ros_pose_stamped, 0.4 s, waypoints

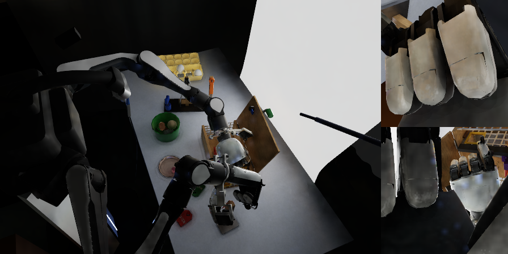R 341 -352 246, -23 -20 -95, -96 -9 25, 88, tips 28 131 70, 32 15 79, 22 72 5, 35 72 -11, 51 70 -24. L 464 -153 87, -21 -7 -98, -16 -98 10, 9, tips 38 -89 69, 36 -52 70, 19 -71 12, 34 -70 -2, 41 -78 -26. Camera 122 -570 1023, 22 56 -80, 93 -37 0
right_pose: {position: {x: 0.3408, y: -0.3522, z: 0.2457}, orientation: {x: 0.740, y: -0.656, z: -0.018, w: 0.151}}
right_gripper: {position: 0.0883}
right_thumb: {thumb_x: 0.0281, thumb_y: 0.1309, thumb_z: 0.0695}
right_index: {index_x: 0.0317, index_y: 0.0149, index_z: 0.0788}
right_middle: {middle_x: 0.0219, middle_y: 0.0721, middle_z: 0.0046}
right_ring: {ring_x: 0.0349, ring_y: 0.0722, ring_z: -0.0107}
right_little: {little_x: 0.0506, little_y: 0.0698, little_z: -0.0236}
left_pose: {position: {x: 0.4640, y: -0.1529, z: 0.0870}, orientation: {x: 0.990, y: -0.086, z: -0.100, w: 0.043}}
left_gripper: {position: 0.0092}
left_thumb: {thumb_x: 0.0379, thumb_y: -0.0887, thumb_z: 0.0687}
left_index: {index_x: 0.0363, index_y: -0.0521, index_z: 0.0699}
left_middle: {middle_x: 0.0194, middle_y: -0.0706, middle_z: 0.0119}
left_ring: {ring_x: 0.0343, ring_y: -0.0702, ring_z: -0.0023}
left_little: {little_x: 0.0410, little_y: -0.0781, little_z: -0.0263}

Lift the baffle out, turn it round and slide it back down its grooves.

right_pose: {position: {x: 0.3410, y: -0.3522, z: 0.2459}, orientation: {x: 0.740, y: -0.655, z: -0.018, w: 0.151}}
right_gripper: {position: 0.0942}
right_index: {index_x: 0.0318, index_y: 0.0153, index_z: 0.0788}
right_ring: {ring_x: 0.0349, ring_y: 0.0721, ring_z: -0.0108}
left_pose: {position: {x: 0.4635, y: -0.1532, z: 0.0751}, orientation: {x: 0.990, y: -0.087, z: -0.100, w: 0.042}}
left_gripper: {position: 0.0000}
left_thumb: {thumb_x: 0.0379, thumb_y: -0.0888, thumb_z: 0.0688}
